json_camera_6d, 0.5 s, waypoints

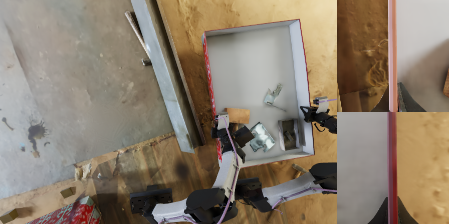R 742 -23 882, -15 -50 85, 98 -16 8, 3. L 251 54 856, -13 -51 85, 99 -16 6, 2. Camera 904, 8 5 -100
{"right": {"position": [0.742, -0.023, 0.882], "rotation": [-0.091, -0.849, -0.520, 0.984, -0.157, 0.083], "gripper": 0.003}, "left": {"position": [0.251, 0.054, 0.856], "rotation": [-0.103, -0.846, -0.523, 0.986, -0.156, 0.058], "gripper": 0.002}}

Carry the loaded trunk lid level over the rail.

{"right": {"position": [0.739, -0.017, 0.920], "rotation": [-0.078, -0.871, -0.485, 0.985, -0.144, 0.100], "gripper": 0.000}, "left": {"position": [0.244, 0.060, 0.889], "rotation": [-0.075, -0.876, -0.476, 0.985, -0.140, 0.102], "gripper": 0.000}}
